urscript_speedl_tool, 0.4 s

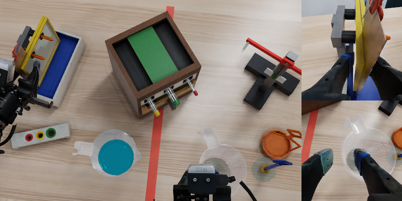R 96 710 74, 10 63 77, 99 -13 -3, 28. L -245 714 296, 32 34 89, 94 -1 -33, 12. Camera 818, 0 96 29, 100 0 0

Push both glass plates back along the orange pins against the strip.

speedl(in_tool([0.000, 0.000, 0.000, 0.00, 0.00, 0.00]), a=5) # right
rq_move(178) # right
speedl(in_tool([-0.001, -0.001, 0.001, 0.00, -0.01, 0.01]), a=5) # left
rq_move(178) # left
